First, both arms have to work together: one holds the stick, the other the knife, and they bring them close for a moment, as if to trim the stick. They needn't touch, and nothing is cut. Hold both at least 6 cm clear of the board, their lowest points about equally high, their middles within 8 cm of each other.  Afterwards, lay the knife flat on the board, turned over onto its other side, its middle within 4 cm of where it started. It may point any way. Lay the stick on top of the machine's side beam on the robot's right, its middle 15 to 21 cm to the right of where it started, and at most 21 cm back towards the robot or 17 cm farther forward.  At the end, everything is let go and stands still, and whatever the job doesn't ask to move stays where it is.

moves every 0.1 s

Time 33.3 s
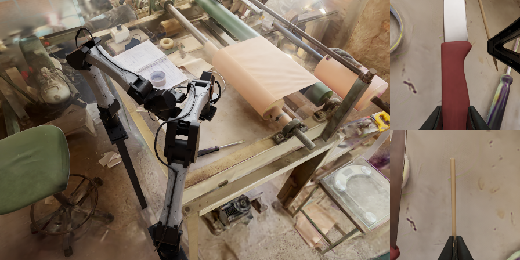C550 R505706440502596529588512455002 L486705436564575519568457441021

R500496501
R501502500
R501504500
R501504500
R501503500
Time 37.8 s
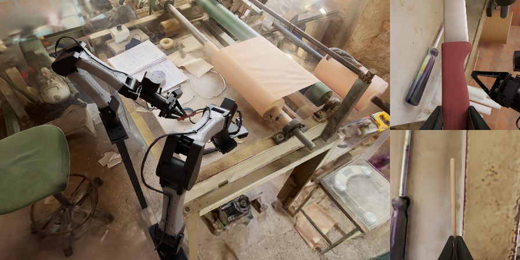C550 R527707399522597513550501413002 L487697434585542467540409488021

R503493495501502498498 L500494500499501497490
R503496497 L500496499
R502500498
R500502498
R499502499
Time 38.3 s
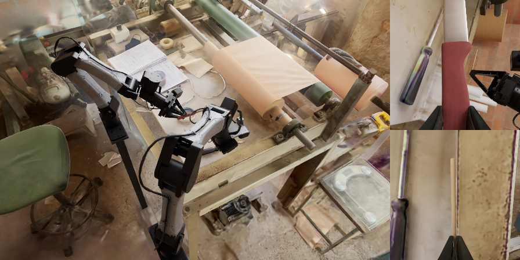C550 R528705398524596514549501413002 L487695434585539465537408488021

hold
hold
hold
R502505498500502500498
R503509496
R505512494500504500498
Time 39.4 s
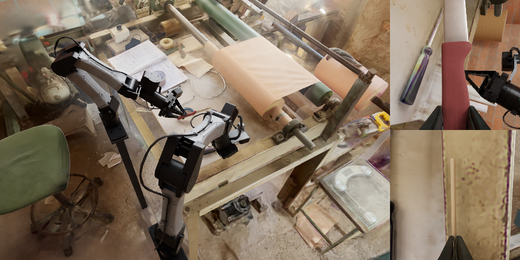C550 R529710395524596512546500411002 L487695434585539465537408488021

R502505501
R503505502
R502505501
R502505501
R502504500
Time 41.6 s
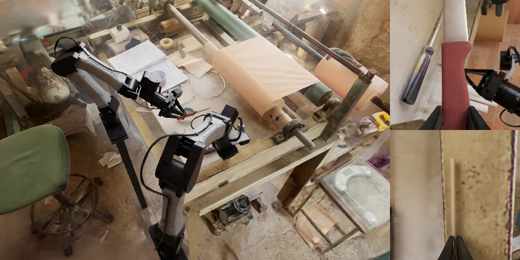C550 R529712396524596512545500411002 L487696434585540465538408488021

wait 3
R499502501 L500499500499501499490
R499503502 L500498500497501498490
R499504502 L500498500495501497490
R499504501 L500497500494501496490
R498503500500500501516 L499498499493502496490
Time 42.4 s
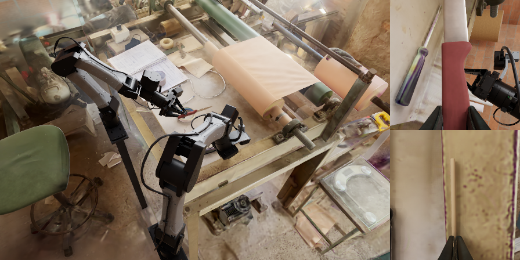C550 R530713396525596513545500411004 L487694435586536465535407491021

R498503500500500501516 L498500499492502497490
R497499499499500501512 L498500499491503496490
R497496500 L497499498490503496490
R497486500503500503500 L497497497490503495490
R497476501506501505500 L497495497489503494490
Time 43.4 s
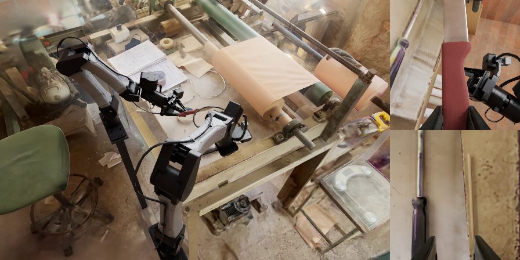C550 R526703398514594531538523411032 L488692435588522457527404508021

R471476520527505516507 L496496498493503495490
R473475522528505516511 L496497498495503496490
R474471524530505516508 L496497498496502497490
R476467526531505515512 L496499498497502498490
R476465527532505515508 L495501498
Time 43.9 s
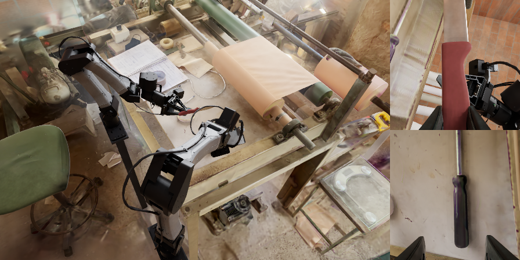C550 R517700403501584554524552418050 L488691435588516456524404512021

R475466528532505515508 L495503498
R474467529532505515500 L495504498
R473470531532505514500 L496503499
R471471534533504514500 L498501499
R470470535534503513500
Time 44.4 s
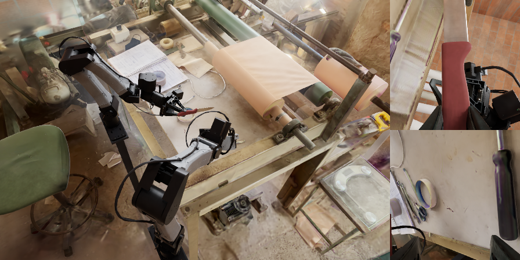C550 R508700409494566575504575434055 L487691435588515454524404513021

R471467536535504513500
R473464536536504512500
R475461534535504511500
R482462528529503508500
R486467524526503507500
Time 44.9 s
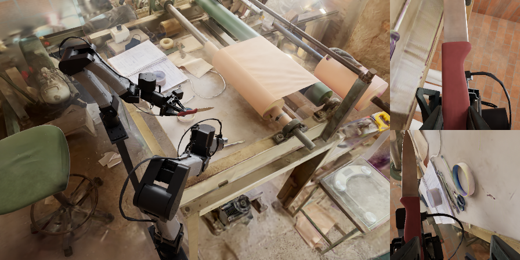C550 R499698418492541591488590459055 L487691435588515454524404513021

R488469521523502506500
R487474517521502505500
R488476514518501505500
R489476512517501504500
R490477511516501503500
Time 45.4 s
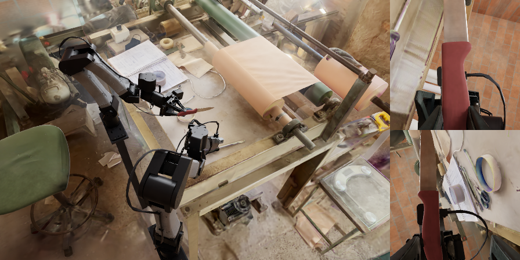C550 R496696423493526596480594473055 L487691435588515454524404513021

R490479510515501503500
R489481509514501503500
R491481507512501502500
R493481505510500501500
R495482503508499500500
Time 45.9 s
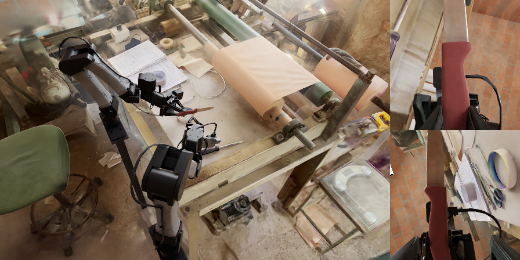C550 R494695425494518598476595481055 L487691435588515454524404513021

R495484502507499499500
R495487501506499499500
R495488501505498499500
R495490501504498499500
R496493501503498499500
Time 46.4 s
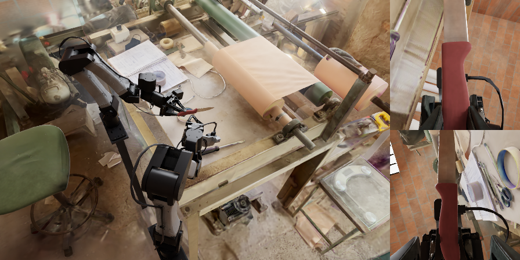C550 R493692426494514599476596485055 L487691435588515454524404513021

R496495500
R497496500
R499499500
R499500499
hold
R501501510
R503502521501500499500
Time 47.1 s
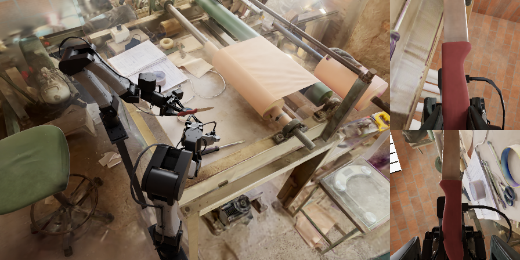C550 R493692426494512599477596486055 L487691435588515454524404513021

R505503531
R507502536502500498500
R505499532
R503497528
R500497520
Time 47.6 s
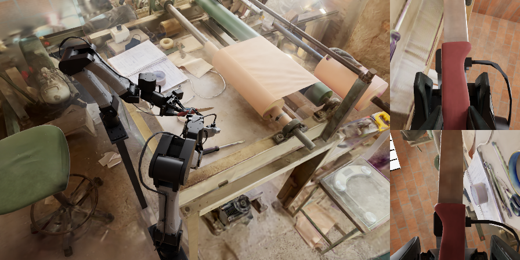C550 R493693438492511599477597487055 L487691435588515454524404513021

R501499515
R503501509
R505501507499503499500
R505501506499503499500
R505501506
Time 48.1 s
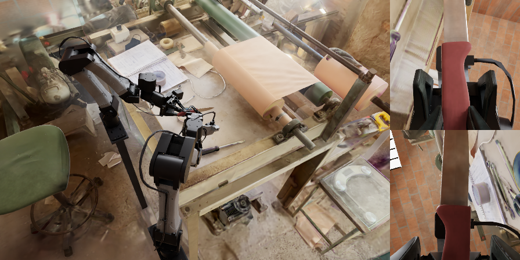C550 R493693439492511599478597488055 L487691435588515454524404513021

R505501506499502499460
R505502505499502499460
R504503504499502499463
R504501503500502499480
R503501502500502499481
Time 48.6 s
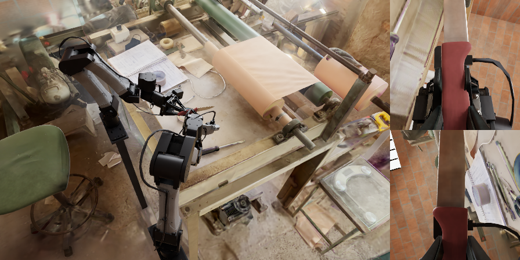C550 R493693440492511599478597487020 L487691435588515455523404513021

R503501502500501499481
R503501501
R503501501 L499501499500501501529
R503501500 L499501498500501501529
R502501500 L499501498500501501524
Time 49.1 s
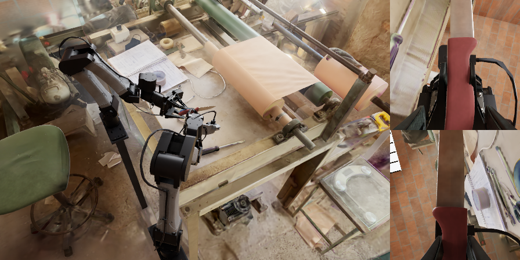C550 R494694441495511599479597488020 L487692436588517455525404513048

R499499498 L500498499
R497499498 L500496499
R497499498 L500495499
R497499498 L495495502
R497499498 L490494506
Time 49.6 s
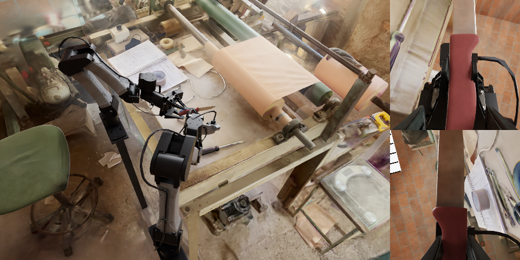C550 R494694441495512599479597488020 L487692435587517455525404513048

R496501498497498498490 L478493514
R495504497494497495490 L469495521502500501500
R494507496489496489490 L468496529507500505500
R492505495486494485490 L472499531511502509500
R491501496486493482490 L477503533515503514500
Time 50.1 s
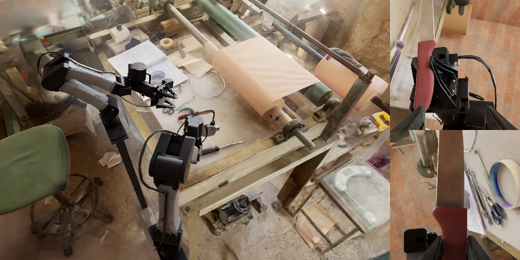C550 R493698440493525597488596475020 L477685447590518459523403507048

R489502496485492481490 L479502533517504516500
R490504496488493486490 L483505519512505513500
R490509495486494486490 L480506518512506513500
R491510494485494485490 L479507521514506514500
R492502496489495487490 L484502520511504510500
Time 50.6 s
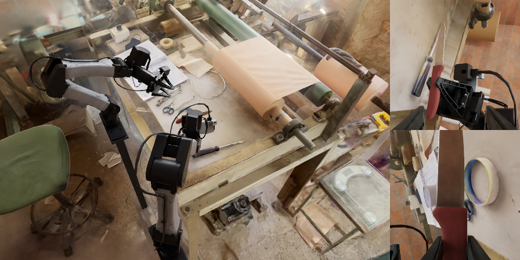C550 R490703439490543590506590458020 L472683460586538465537407490048

R493500495489495486490 L486499514510504507500
R494501494487495484490 L486503507508505507500
R493504494485494482490 L490502505505504505500
R492505493483493480490 L494499504503502503500
R493508491482493480490 L496499500
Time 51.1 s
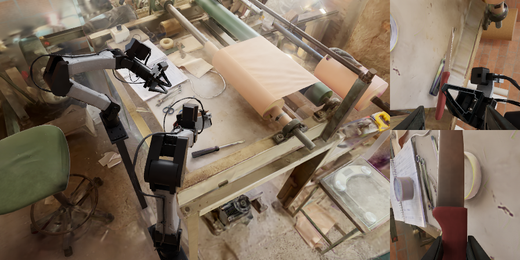C550 R487705438491558581526580445020 L469684463581546465542411481048

R494511489481494479490 L498498500
R495515488480494479490 L499496502
R496519487478494479490 L500495502
R497523487477495479490 L500495502
R497526486476495479490 L500497501
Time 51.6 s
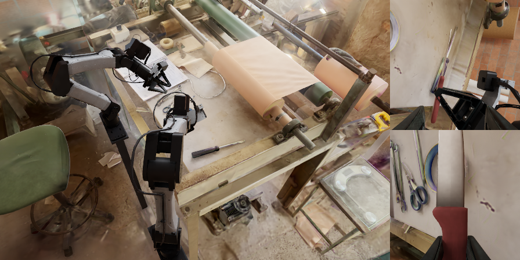C550 R483707438500574567547559435020 L469683463581547465543412480048

R498527484476495479490
R498525484477495479490
R501525485477495479490
R504526486477495478490
R506527487477495478490
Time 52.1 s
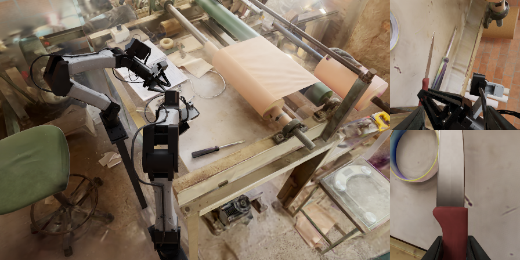C550 R481715436513586549563531429020 L468683463581547464543412481048

R508529486477495478490
R508525485479495480490
R508521485482496483490
R507519487487498487490
R506519489491499491490
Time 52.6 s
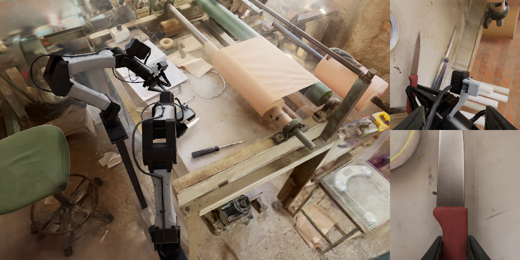C550 R482723435525591534571507430020 L468683463581547464543412481048

R505520491494500493490
R504520492495500495490
R503518492496500495490
R503518491496500496490
R503515491496500496490
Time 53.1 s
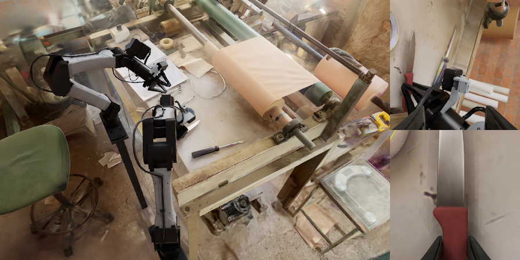C550 R482727435526591533571505430020 L468683463581547464543412481048

R502512492496501496490
R502510493496501496525
R502510492496501496525
R502509492496501496521
R502508492496501496500
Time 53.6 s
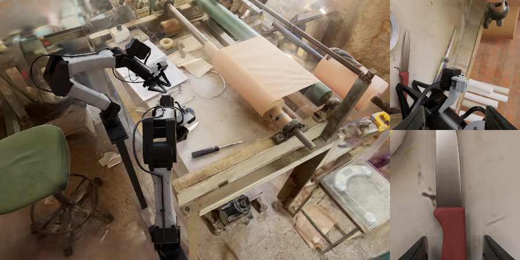C550 R482728435528590533571504430044 L468683463581547464543412481048

R502508492496501497500
R502507493497501498500
R502502493497501499500
R501498495
R500490497
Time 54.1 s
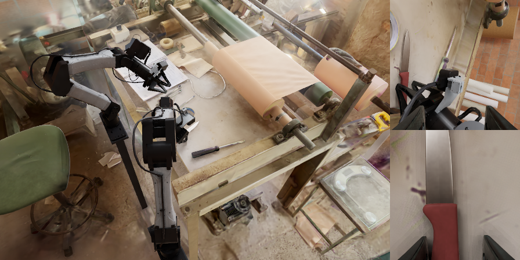C550 R483729433530591530571499430044 L468683463581547464543412481048

R500483499
R500472500
R499463502
R499458505503500501500
R499463504504500501500
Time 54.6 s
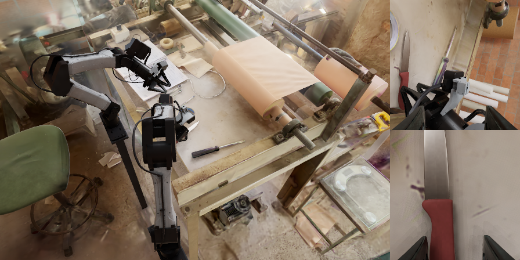C550 R483726432531592526571496430044 L468683463581547464543412481048

R500463503504500501500
R500462503505500501500
R499460506505500501500
R499460506506500501500
R499462506506500501500
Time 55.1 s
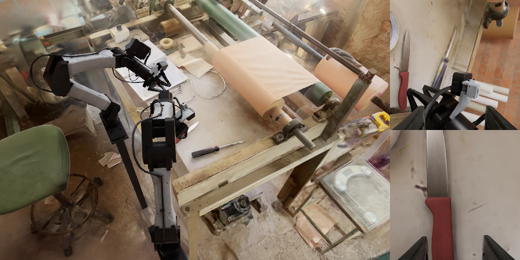C550 R483721432531592525571495430044 L468683463581547464543412481048

R499464504506500501500
R499465505506500501500
R499464506506500501500
R499466506506500501500
R499469506506500501500
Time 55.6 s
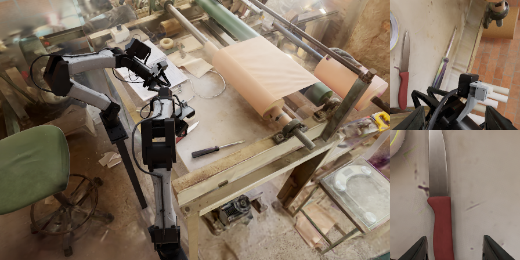C550 R483718432531592525571495430044 L468683463581547464543412481048

R499472504506500501500
R499473505506500501500
R499473505507500501500
R499473506507500501500
R499475506506500501500
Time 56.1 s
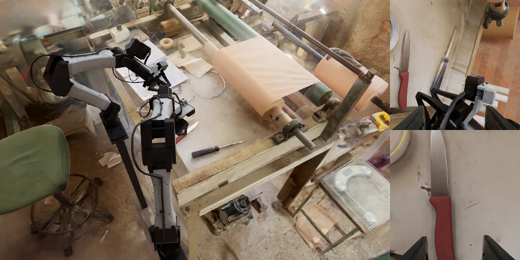C550 R483714432530591527571497430044 L468683463581547464543412481048

R499483505504500501500
R500495502
R500504498
R500506498
R500506498
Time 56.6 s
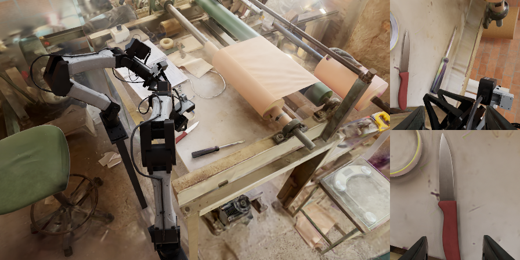C550 R483710433530590530571500430044 L468683463581547464542412481048

R500506498
R500506499
R500505499
R500505499
R500505499
R500505499
R500505499
R500505499
R500505499
R500504499
R500503500
R500502500
R500502500
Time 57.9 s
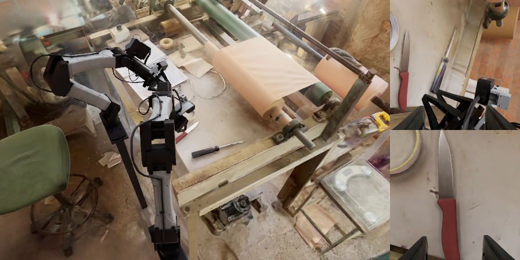C550 R483710433530591530571500430044 L468683463581547464542412481048

hold
hold
hold
hold
hold
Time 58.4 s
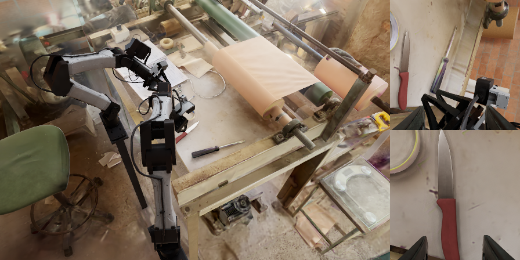C550 R483711433530591530571499430044 L468683463581547464542412481048

hold
hold
hold
hold
hold
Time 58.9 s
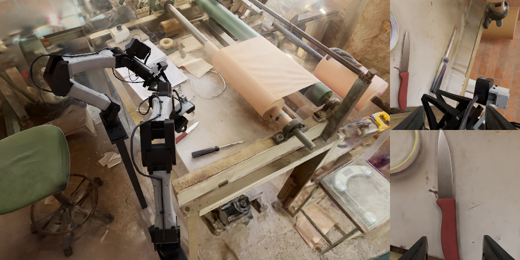C550 R483711433530591529571499430044 L468683463581547464542412481048

done
